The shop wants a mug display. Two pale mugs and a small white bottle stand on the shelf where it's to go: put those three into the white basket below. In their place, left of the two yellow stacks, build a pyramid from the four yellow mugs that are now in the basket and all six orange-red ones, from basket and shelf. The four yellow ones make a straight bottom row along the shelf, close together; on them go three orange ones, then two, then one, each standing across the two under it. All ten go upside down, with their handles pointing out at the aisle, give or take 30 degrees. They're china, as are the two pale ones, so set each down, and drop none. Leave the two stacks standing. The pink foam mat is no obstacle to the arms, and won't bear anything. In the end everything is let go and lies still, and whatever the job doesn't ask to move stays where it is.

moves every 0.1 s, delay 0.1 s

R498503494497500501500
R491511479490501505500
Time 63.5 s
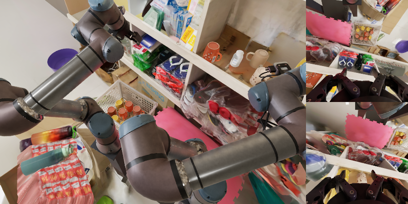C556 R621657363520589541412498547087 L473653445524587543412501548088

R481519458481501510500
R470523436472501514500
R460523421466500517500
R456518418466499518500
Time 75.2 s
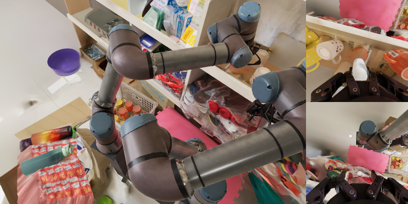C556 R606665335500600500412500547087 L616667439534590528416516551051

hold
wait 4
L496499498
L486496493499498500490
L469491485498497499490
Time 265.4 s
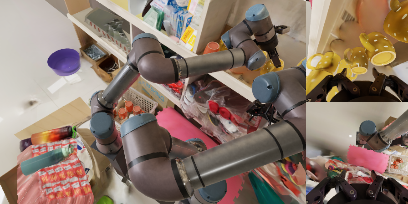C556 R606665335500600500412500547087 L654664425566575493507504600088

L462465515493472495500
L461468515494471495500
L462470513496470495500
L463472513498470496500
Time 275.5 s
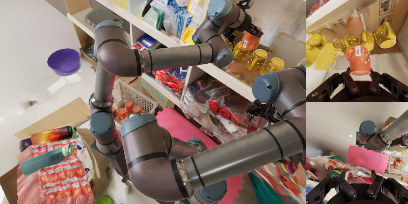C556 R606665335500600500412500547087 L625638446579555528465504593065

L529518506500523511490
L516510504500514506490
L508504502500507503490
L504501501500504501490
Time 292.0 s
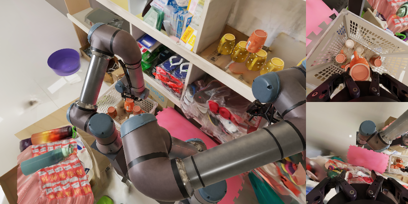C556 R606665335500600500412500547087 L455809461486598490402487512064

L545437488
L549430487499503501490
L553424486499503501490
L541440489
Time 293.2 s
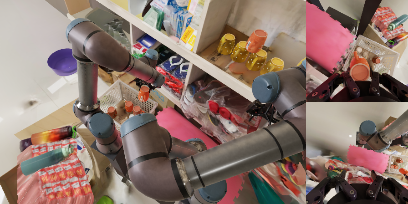C556 R606665335500600500412500547087 L486763452483598489403485518064

L539439483502503499490
L539437482502503499490
L540435481502503499490
L544430480503503499490
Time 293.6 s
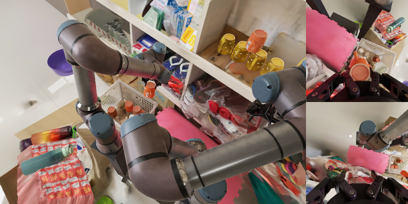C556 R606665335500600500412500547087 L497747448483598491403486521064

L547425478503504499490
L536441482503503499490
L538439481503503499490
L539436480504503498490
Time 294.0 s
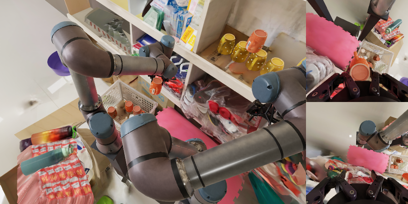C556 R606665335500600500412500547087 L506733444484598494404486523064

L544432479505504498490
L547428478505504497490
L549428478506504496490
L550428479506504496490
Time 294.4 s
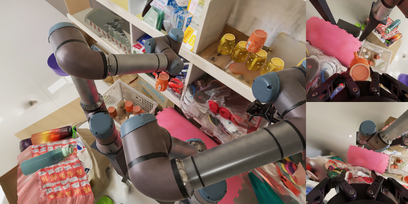C556 R606665335500600500412500547087 L516718440485599497404486525064

L553427480507504495490
L541444485506503496490
L544442485507503495490
L547440487508503493490
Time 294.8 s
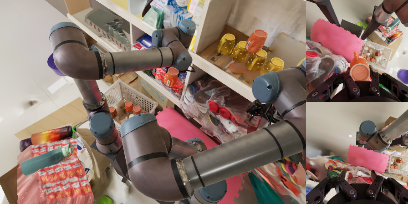C556 R606665335500600500412500547087 L529700435488599503405488528064

L553433487509503492490
L559427489510503490490
L547442492508502492490
L549442494509502491490
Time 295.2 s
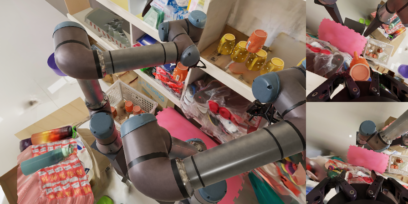C556 R606665335500600500412500547087 L541685432495599511405492529064

L549445497509501491490
L552443499510500491490
L551448502511500491490
L548454504511499492490
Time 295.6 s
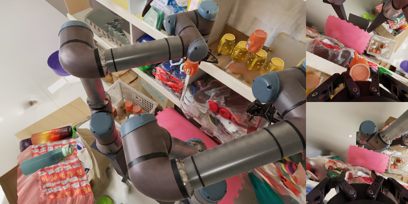C556 R606665335500600500412500547087 L553671431502598518405496530064

L540465505509499494490
L532474505508499495490
L525482504506499497490
L520487504505499497490
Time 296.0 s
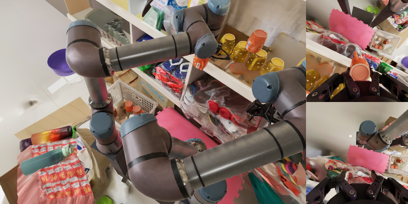C556 R606665335500600500412500547087 L563662433507596526404499529064

L517490504504499498490
L515491503504499498490
L512493503503499498490
L511494503503499499490
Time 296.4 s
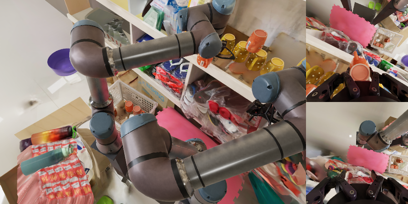C556 R606665335500600500412500547087 L567660434508595530404499528064

L510496503
L510497503503499499490
L509497503
L508498503
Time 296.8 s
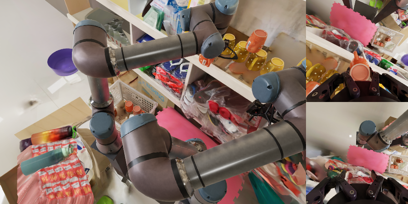C556 R606665335500600500412500547087 L569659434509594532404499528064

L508498503
L507498502502499499490
L507498502
L506498502
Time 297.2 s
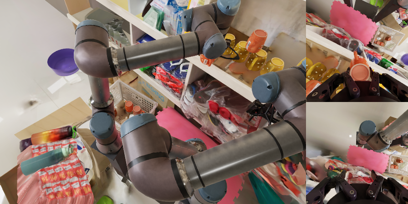C556 R606665335500600500412500547087 L571658435509594533404499527064

L506498502
L505498502502500500490
L505498501
L505498501
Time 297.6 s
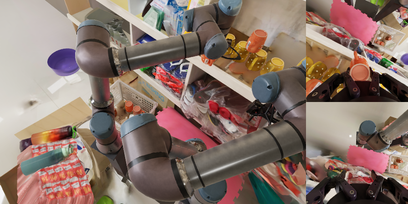C556 R606665335500600500412500547087 L573658436509593535404499526064

L505498501
L504499501
L504499501501499500490
L504499501
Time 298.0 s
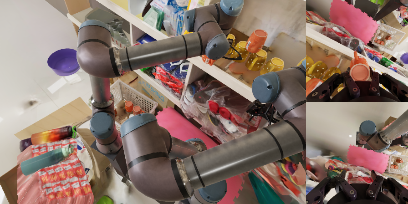C556 R606665335500600500412500547087 L574658436509593535404499527064

L504499501
L504498501502499499490
L503498501
L503499501
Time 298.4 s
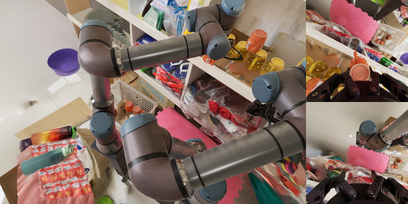C556 R606665335500600500412500547087 L574658436508593536403499526064

L502499501
hold
hold
hold
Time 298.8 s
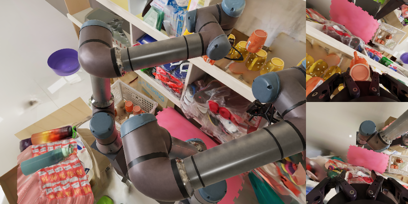C556 R606665335500600500412500547087 L575658437509592537403499525064

hold
L506501501500498499490
L519505504501491495490
L536510509503482490490
L551514512504475484490
L557516514504472482490
L550515512503475483490
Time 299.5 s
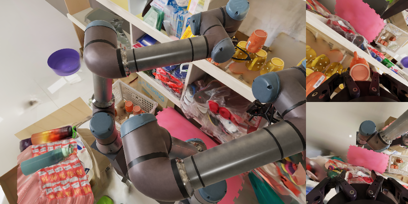C556 R606665335500600500412500547087 L582660439510591540401505513064

L536511508502482488490
L522507505501489492490
L512503503501494496490
L506501501500497498490
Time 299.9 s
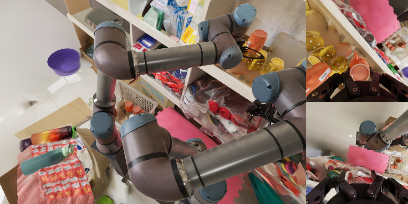C556 R606665335500600500412500547087 L592663441513589545401517497064

L503500501
hold
hold
hold
